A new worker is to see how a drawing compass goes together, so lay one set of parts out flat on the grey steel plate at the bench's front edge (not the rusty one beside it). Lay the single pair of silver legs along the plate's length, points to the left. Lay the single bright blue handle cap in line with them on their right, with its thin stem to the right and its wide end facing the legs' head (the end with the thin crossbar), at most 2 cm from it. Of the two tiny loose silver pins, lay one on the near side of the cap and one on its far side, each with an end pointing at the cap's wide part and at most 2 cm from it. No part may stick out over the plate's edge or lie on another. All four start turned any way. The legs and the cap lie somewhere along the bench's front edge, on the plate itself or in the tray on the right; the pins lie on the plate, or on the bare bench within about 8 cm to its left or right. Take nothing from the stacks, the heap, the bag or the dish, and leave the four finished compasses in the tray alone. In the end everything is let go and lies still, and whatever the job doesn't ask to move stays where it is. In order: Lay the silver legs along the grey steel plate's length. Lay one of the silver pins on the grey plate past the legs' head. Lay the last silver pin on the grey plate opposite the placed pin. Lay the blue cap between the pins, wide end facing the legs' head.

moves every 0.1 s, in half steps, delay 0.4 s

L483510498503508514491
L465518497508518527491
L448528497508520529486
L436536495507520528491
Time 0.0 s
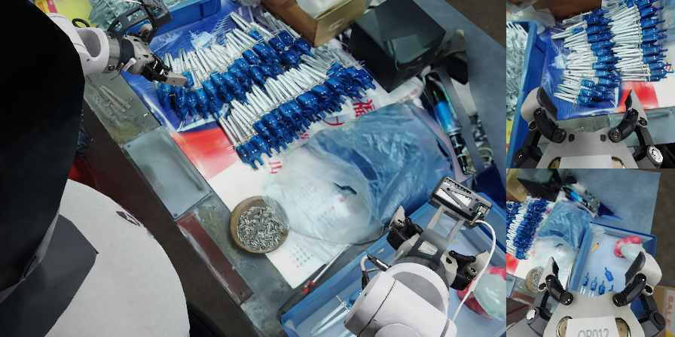C563 R569685319548557567580503441126e536684208 L461709421567561542552502415126e374694335

L450528497505512521495
L452524499504514523490
L443528496505520527491
L438530499505522530486
L445530497504524531490
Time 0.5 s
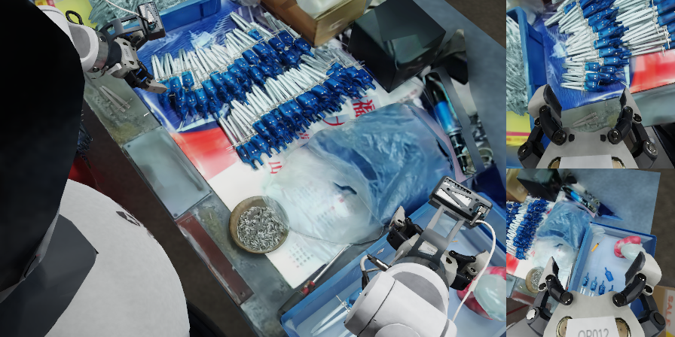C563 R569685319548557567580503441126e536684208 L450715420559572537536517408110e367689338

L452526499504526531485e449440543
L457526496502526530490e448430547
L459528494499528530486
L464526494498530528490
L469522498499528527486e478432553
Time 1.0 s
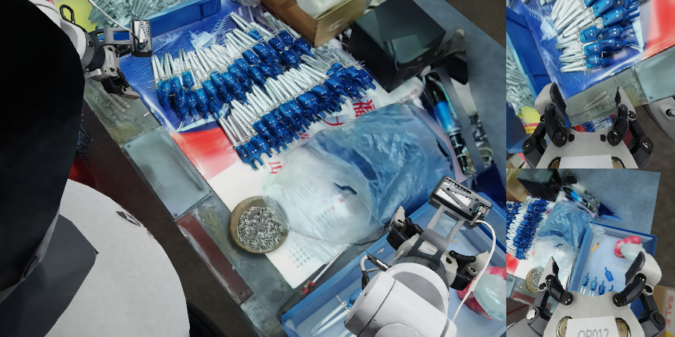C563 R569685319548557567580503441126e536684208 L437721419546584529510527404089e358681344

L473518499499528527490e481422559
L470520497498530528486
L479518496495530526490
L490508502498518514494e501448540
L492508503498518514490e504444542
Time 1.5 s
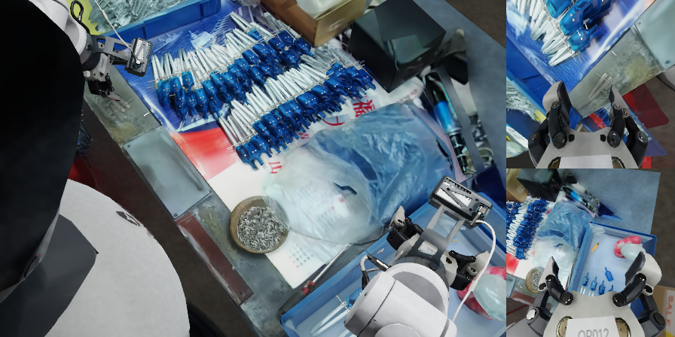C563 R569685319548557567580503441126e536684208 L429726418530594519478526406068e351666355

L483512501496524519491
L489510500498518514495
L490508502496520516490e518434545
L489510500493526519491e533412558
L482506508496518516494
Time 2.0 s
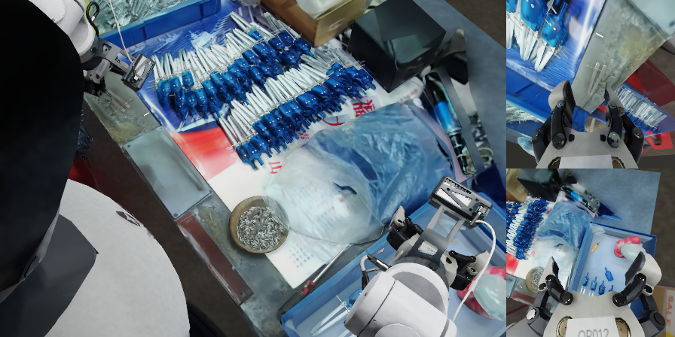C563 R569685319548557567580503441126e536684208 L425730417517598510454517413051e352652367

L486508506495522517490e539432543
L490508505492528520491
L489504506495522517495e551432542
L482500513498516514500e538444530
L479496516500510511500e525458518
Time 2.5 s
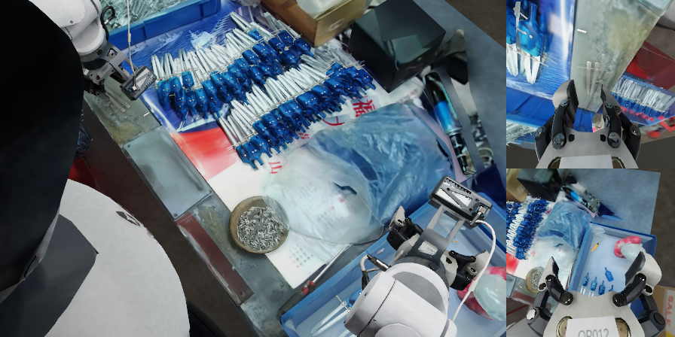C563 R569685319548557567580503441126e536684208 L425732417508600503439507421038e358640376

L481494515502504507500e512474508
L493496507
hold
hold
hold
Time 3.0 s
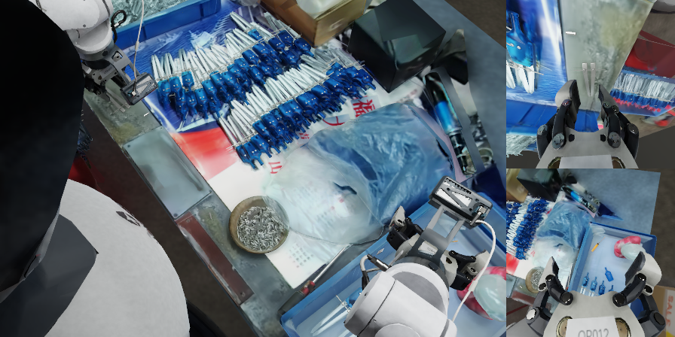C563 R569685319548557567580503441126e536684208 L423733417501600500431501427034e364632381

L499506501
L497512500
L496516499
L496516499
L496512499
L496512499
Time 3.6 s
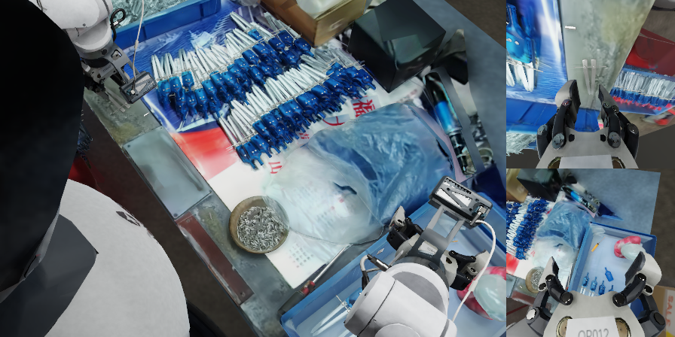C563 R569685319548557567580503441126e536684208 L423734418501600500432501427034e364631381

L499510499
L499508499
L499506499e509490505
L497508500e510490507
L499504501
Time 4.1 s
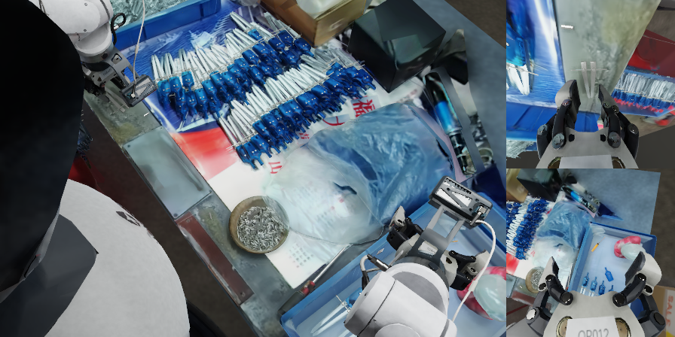C563 R569685319548557567580503441126e536684208 L423736418501600500432501427034e365631382

L499504501
L500504500
L500506500
L500506500
L500500500
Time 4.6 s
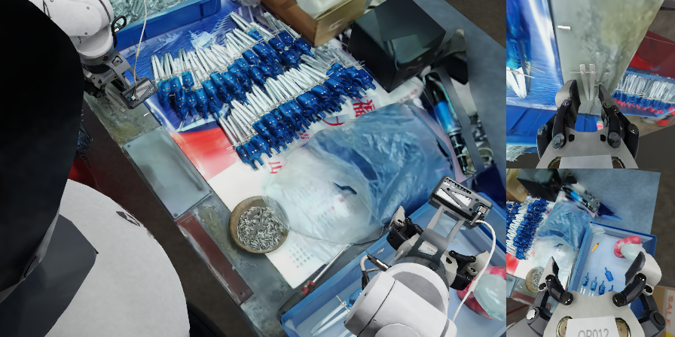C563 R569685319548557567580503441126e536684208 L423737417501600500432501427034e366631383

hold
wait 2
L500502500500500500466
L500502500500500500466
L500502500500500500480
L500502500500500500482
